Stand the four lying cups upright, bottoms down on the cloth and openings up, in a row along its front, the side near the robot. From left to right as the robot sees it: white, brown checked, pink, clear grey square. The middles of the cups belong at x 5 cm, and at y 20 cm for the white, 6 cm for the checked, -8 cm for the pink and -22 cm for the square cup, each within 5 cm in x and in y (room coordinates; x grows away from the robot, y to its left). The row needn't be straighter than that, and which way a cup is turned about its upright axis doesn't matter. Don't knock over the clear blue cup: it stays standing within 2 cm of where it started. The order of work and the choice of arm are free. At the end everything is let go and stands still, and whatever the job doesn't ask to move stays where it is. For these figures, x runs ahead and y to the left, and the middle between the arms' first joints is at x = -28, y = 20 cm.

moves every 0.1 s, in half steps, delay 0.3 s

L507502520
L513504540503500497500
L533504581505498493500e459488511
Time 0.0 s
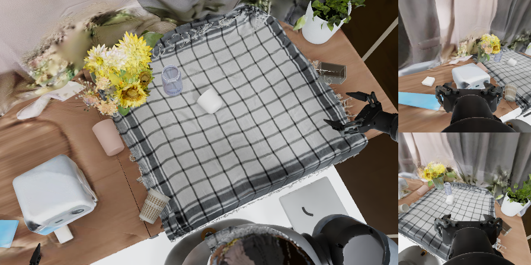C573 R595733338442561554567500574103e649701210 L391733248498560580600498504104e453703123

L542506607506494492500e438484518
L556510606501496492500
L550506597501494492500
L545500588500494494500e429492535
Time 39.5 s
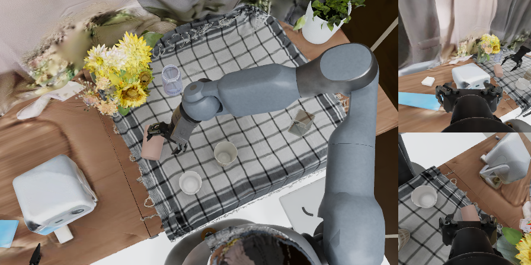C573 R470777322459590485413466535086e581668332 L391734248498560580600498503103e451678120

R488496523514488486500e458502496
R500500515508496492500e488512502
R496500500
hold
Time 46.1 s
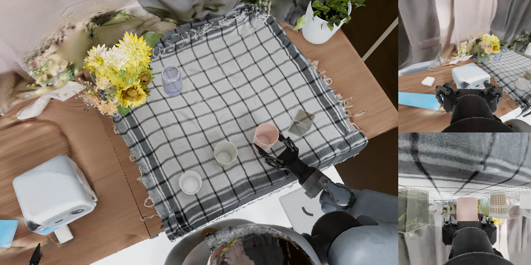C573 R553779332431511571428499430067e657704245 L391734248498560580600498503103e451678120

R505504504
hold
hold
hold
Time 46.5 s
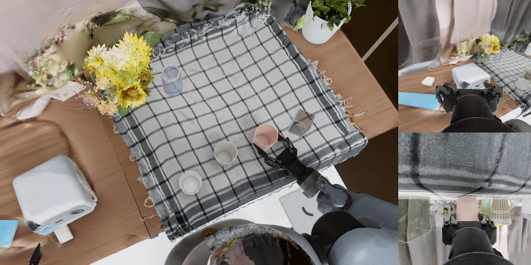C573 R553783333431510572428500431067e654711238 L391734248498560580600498503103e451678120

R500502500501498498538
R500502500501498498538
R500502500500500500533e492512473
R500500500500500500515e492512473
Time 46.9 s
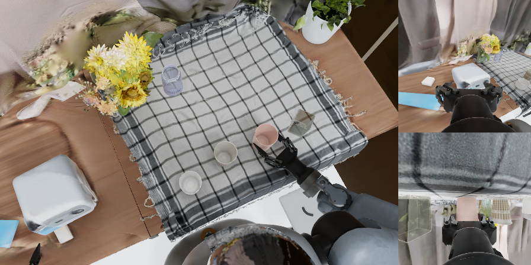C573 R553783333431510572428500431068e654711238 L391734248498560580600498503103e451678120

R512490492
R518478484
R531458463e505456437
R544442447e503434415
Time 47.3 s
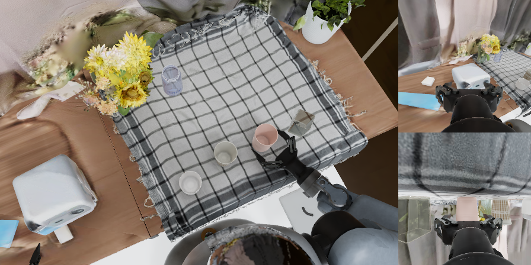C573 R554783333431510572428500431103e653711234 L391734248498560580600498503103e451678120

R554436443
R551436445
R537454459e477456406
R526470474e475478420
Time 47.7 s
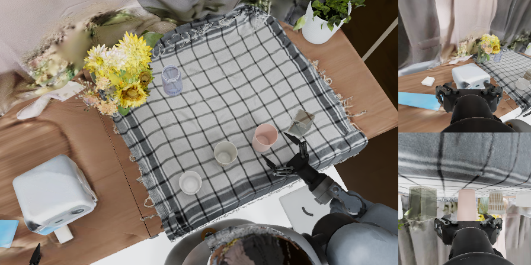C573 R561774325431510572428501430103e654702226 L391734248498560580600498503103e451678120

R513484490
R506494496
R503498497
hold
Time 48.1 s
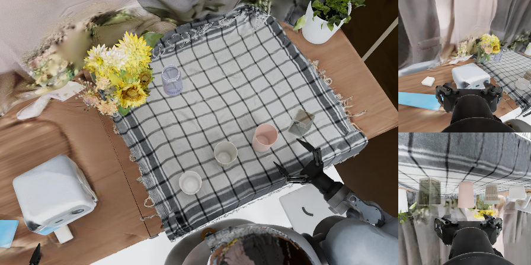C573 R567766318431510571428500430103e653693213 L391734248498560580600498503103e451678120

hold
hold
hold
hold
hold
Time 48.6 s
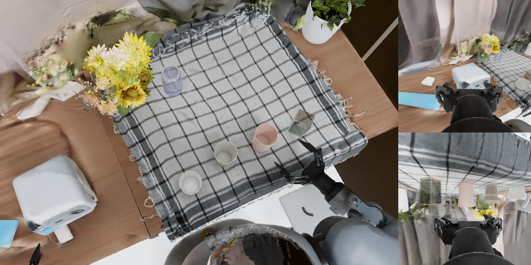C573 R568765318431510571428500430103e652692212 L391734248498560580600498503103e451678120

hold
hold
hold
hold
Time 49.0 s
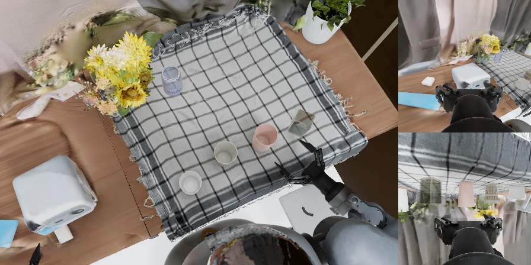C573 R568765318431510571428501430103e652692211 L391734248498560580600498503103e451678120

hold
hold
hold
hold
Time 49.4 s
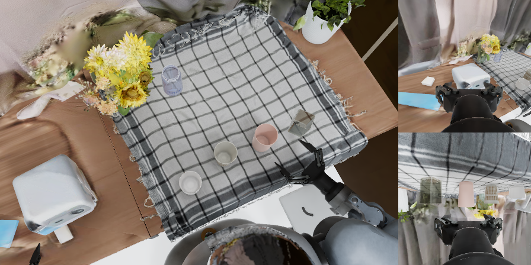C573 R568765318431510571428501430103e652692211 L391734248498560580600498503103e451678120

hold
hold
hold
hold
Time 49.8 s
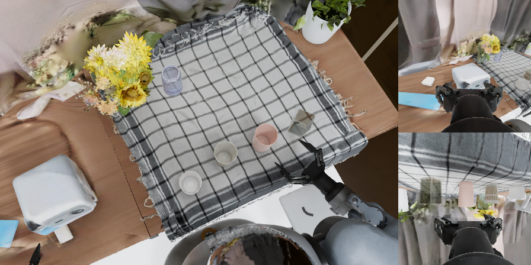C573 R568765318431510571428501430103e652692211 L391734248498560580600498503103e451678120

done
